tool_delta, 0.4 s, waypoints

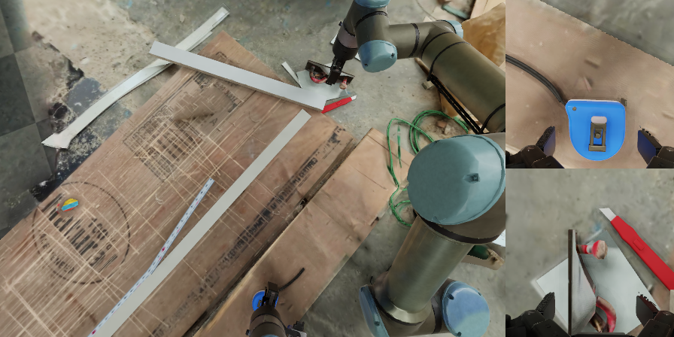R 270 828 474, -2 100 -6, -34 -7 -94, 87. L 31 791 -251, 0 100 0, -29 0 -96, 87. Camera 842, 0 99 17, 100 0 0

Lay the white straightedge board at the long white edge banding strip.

R417538426502500500501 L464509422500500500501
